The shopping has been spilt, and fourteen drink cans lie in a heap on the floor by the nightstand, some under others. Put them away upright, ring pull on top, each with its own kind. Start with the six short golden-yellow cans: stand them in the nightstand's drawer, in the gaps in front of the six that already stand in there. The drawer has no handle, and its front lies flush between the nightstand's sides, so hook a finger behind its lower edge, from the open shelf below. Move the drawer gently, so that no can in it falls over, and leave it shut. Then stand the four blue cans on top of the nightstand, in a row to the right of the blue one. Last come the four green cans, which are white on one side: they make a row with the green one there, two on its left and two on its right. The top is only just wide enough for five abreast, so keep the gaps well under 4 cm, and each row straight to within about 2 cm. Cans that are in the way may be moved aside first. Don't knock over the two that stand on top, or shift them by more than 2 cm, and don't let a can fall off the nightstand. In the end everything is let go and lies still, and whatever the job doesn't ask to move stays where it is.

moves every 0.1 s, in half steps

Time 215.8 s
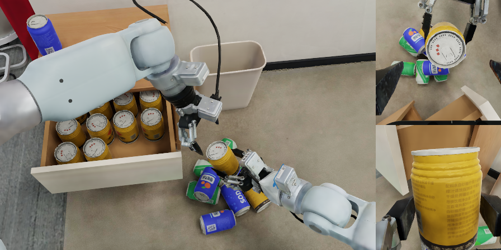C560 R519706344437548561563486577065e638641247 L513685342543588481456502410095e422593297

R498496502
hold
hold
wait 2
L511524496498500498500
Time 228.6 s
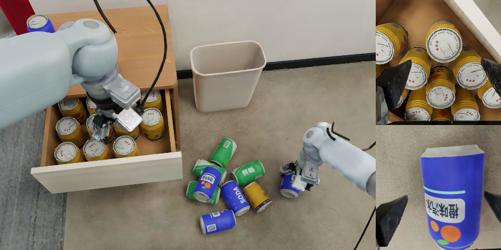C560 R596790357500600502407499536089e610655291 L456685347501600501438501422079e410573281

R490424509
R485422508502494502500
R483420507501492504500e534446493
R466434498501480508500e527450496
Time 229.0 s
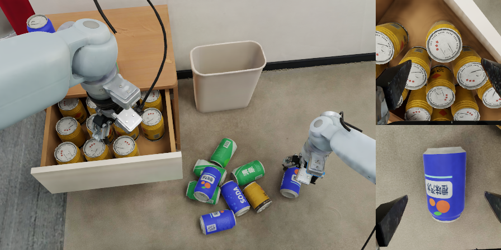C560 R594776357498600502405497532089e617646289 L456685347501600501438501422079e410573281

R459448489501468508500
R448474481501462508500
R444490481500462510500
R445498479498460510500
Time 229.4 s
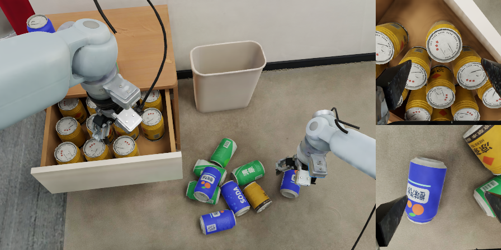C560 R584772353490600501401490507089e619641289 L456685347501600501438501422079e410573281

R451498480498460510500
R452496482501460508500
R455498478499460508500
R470498487499476506500e484472526
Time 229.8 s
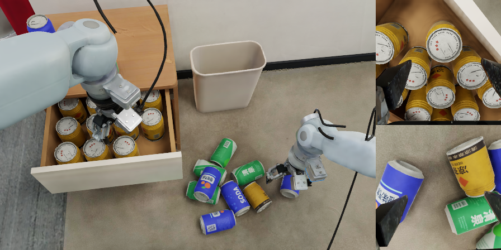C560 R575772349484599497403484482089e616635294 L456685347501600501438501422079e410573281

R475496492499480504500
R475496490501476504500
R465498488499476506500
R477498494499486504500e480476525
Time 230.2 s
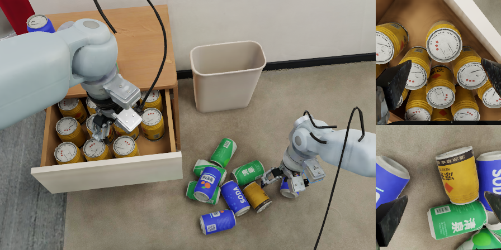C560 R569772347481598494407480468089e614632297 L456685347501600501438501422079e410573281

R484498497500488502500e477470529
R492496499502486500500
R488498496502488502500
R485498495499488504500e480480521
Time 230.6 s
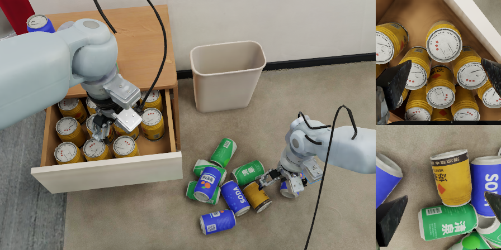C560 R567772345479598493411478460089e611629301 L456685347501600501438501422079e410573281

R483496495499488504500e473474526
R488496500500488500500
R492498499500492500500
R492498501
